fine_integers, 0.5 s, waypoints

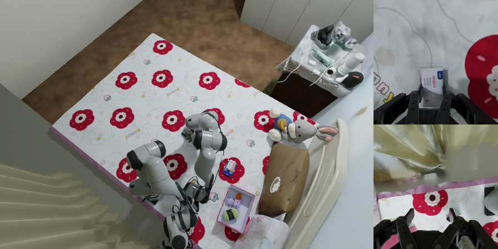R 348 -410 275, 0 -1 -100, -99 13 0, 82. L 254 -237 31, -1 -3 -100, 61 -79 2, 44. Camera 296 -279 1729, -24 32 -91, 80 60 0
34803,-40994,27526,20662,-23653,101,8194,25392,-23749,3106,29498,10093,-210,4356

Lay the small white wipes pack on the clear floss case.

34774,-41019,27538,20643,-23655,116,8185,25288,-22879,5191,29459,10263,-322,345
